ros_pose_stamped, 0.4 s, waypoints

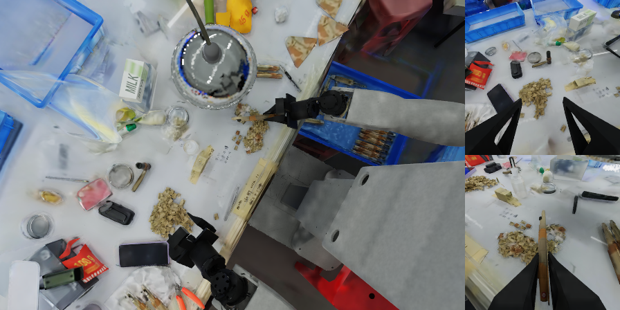R 355 -167 50, 69 43 -58, 53 -85 0, 16. L 412 243 178, 78 -12 -61, -23 -97 -10, 71. Camera 358 54 868, 4 -7 -100, -87 -49 0
right_pose: {position: {x: 0.3555, y: -0.1672, z: 0.0497}, orientation: {x: -0.854, y: -0.244, z: -0.441, w: 0.126}}
right_gripper: {position: 0.0162}
left_pose: {position: {x: 0.4124, y: 0.2427, z: 0.1785}, orientation: {x: 0.890, y: -0.126, z: 0.439, w: 0.003}}
left_gripper: {position: 0.0709}

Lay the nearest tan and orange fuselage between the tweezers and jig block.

right_pose: {position: {x: 0.3231, y: -0.0854, z: 0.0602}, orientation: {x: -0.814, y: -0.350, z: -0.424, w: 0.186}}
right_gripper: {position: 0.0087}
left_pose: {position: {x: 0.3884, y: 0.2321, z: 0.1459}, orientation: {x: 0.915, y: -0.219, z: 0.339, w: 0.014}}
left_gripper: {position: 0.0589}
